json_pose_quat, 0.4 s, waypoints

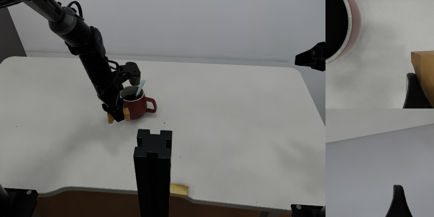R 310 -308 301, 67 47 -58, -30 88 37, 47. L 319 135 108, -7 -23 -97, -93 -34 15, 29. Camera -214 -17 653, 72 4 -70, 6 -100 0
{"right": {"position": [0.310, -0.308, 0.301], "rotation": [0.395, -0.066, 0.885, 0.236], "gripper": 0.047}, "left": {"position": [0.319, 0.135, 0.108], "rotation": [0.116, 0.818, -0.562, 0.040], "gripper": 0.029}}

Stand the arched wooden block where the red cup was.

{"right": {"position": [0.310, -0.308, 0.302], "rotation": [0.395, -0.065, 0.885, 0.237], "gripper": 0.048}, "left": {"position": [0.423, 0.243, 0.076], "rotation": [0.073, 0.917, -0.375, 0.115], "gripper": 0.000}}
